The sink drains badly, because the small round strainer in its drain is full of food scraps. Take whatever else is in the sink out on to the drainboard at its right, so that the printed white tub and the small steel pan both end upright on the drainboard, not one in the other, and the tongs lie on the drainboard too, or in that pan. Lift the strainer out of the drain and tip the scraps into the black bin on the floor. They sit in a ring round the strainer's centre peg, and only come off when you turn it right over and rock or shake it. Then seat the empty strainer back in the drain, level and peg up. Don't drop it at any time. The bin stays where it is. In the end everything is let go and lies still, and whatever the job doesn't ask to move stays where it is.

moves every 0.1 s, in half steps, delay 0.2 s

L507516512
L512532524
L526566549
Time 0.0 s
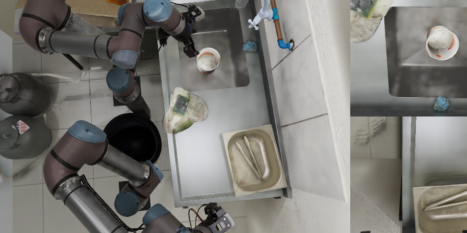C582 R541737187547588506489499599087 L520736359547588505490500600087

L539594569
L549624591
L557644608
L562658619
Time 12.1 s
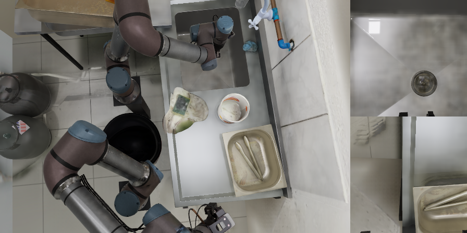C582 R541737187547588506489499599087 L554840395499600500489500599020

L527698537
L521666527
L519636522
L513590514
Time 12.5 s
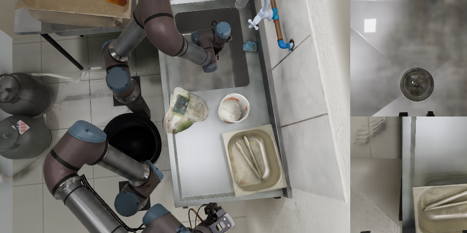C582 R541737187547588506489499599087 L557865400499600500489500599020

L507556510
L503530505
L501514504
L499506502
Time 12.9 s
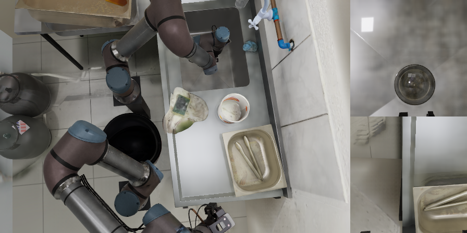C582 R541737187547588506489499599087 L558875402499600500489500599020

hold
hold
hold
hold
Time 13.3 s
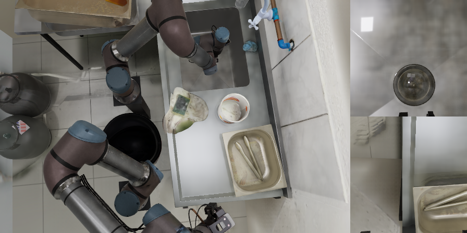C582 R541737187547588506489499599087 L559876402499600500489500599020

L496518499
L492534498
L482572497
L476602497
L470618496
L470626496
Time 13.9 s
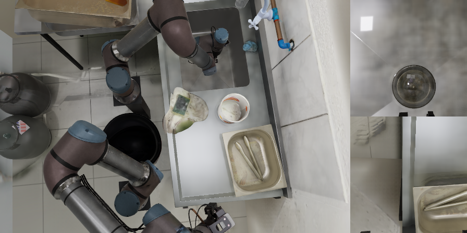C582 R541737187547588506489499599087 L557881402500600500489500599020

L474608495
L480590496
L486568498
L492554498
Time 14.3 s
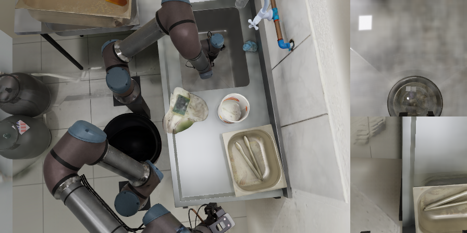C582 R541737187547588506489499599087 L554894401500600500489500599020

L496544499
L498538499
L500526500
L500518500
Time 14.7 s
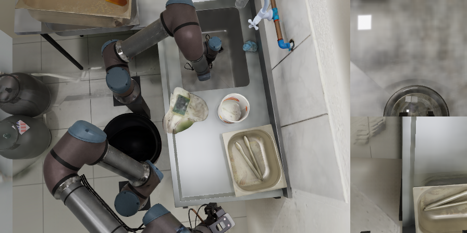C582 R541737187547588506489499599087 L553902401500600500489500599020

L500510500500500500479
L501506498500500500479
L502502499500500500479
hold
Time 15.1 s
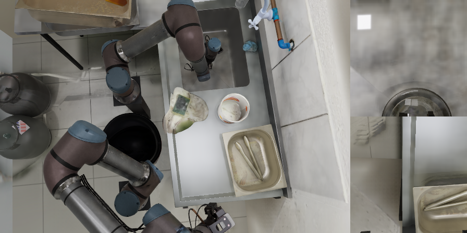C582 R541737187547588506489499599087 L553904401500600500489500599020

L502500499500500500489
L501500498500500500489
L501500498500500500489
hold
L498482499
L498466499
L496436499
L499408498
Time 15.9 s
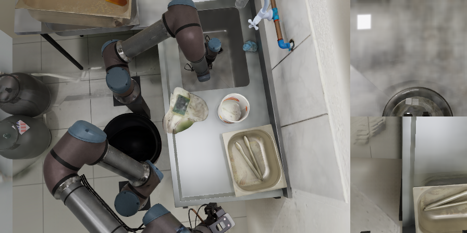C582 R541737187547588506489499599087 L553904401500600500489500599011

L495368495
L494334492
L491306489
L489288487
